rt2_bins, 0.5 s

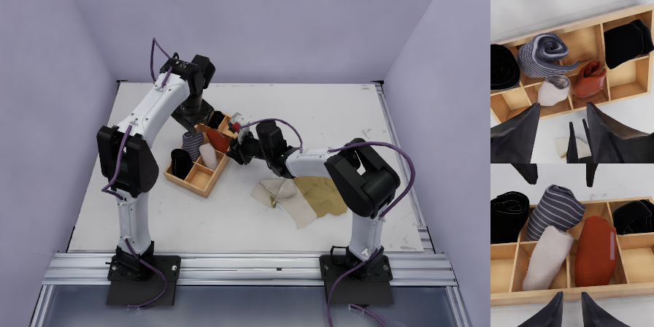R 357 64 85, 43 82 -37, 88 -48 -5, 22. L 403 162 153, 22 22 -95, 78 -63 3, 52. Camera -99 12 860, 46 0 -89, 0 -100 0

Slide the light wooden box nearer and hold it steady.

0 128 128 127 128 128 129 192 129 128 127 129 129 129 104
